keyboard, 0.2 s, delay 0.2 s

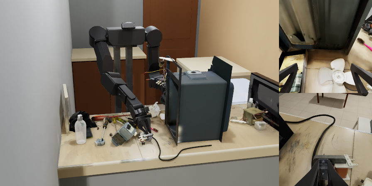R 49 758 1458, 41 55 -73, -88 2 -48, 15. L 222 724 1780, 20 37 -91, -98 2 -21, 99. Camera 816, 0 34 94, 100 0 0

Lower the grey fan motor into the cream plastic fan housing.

R> d6 r11 w1 x15 L> a18 r15 w8 k3 e2 j1
